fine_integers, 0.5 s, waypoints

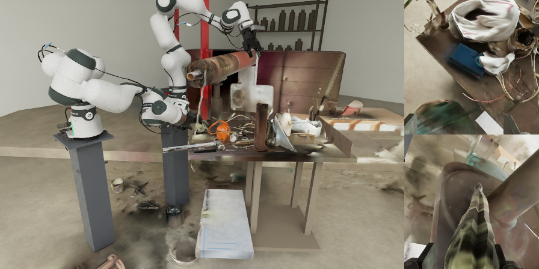R 318 171 44, -24 85 -48, 68 49 54, 63. L 352 648 386, 47 -2 -88, -1 -100 1, 89. Camera 1351 -770 505, -68 65 -35, 69 72 0
31779,17077,4424,-7173,-21837,-11389,6334,35222,64757,38613,30352,-108,7515,8913

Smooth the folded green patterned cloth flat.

31982,17443,4465,-7706,-21671,-10848,6263,35224,64754,38615,30351,-110,7516,8920
